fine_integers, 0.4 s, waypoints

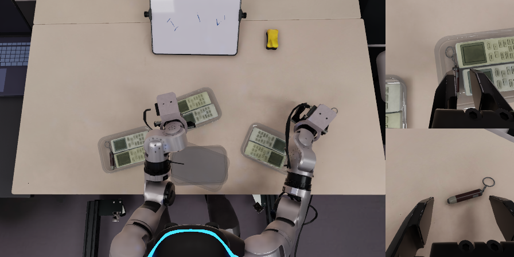R 365 -379 40, 68 -55 -48, -62 -78 0, 65. L 358 51 73, 56 7 -82, 19 -98 5, 18. Camera 153 -13 846, 21 1 -98, -2 -100 -2
36503,-37922,3978,23101,-8079,13645,6535,35795,5129,7292,-29761,-3100,-9288,1829

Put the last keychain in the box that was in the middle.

37326,-38580,1142,23080,-8109,13625,6636,35797,5124,7308,-29773,-3087,-9280,1748
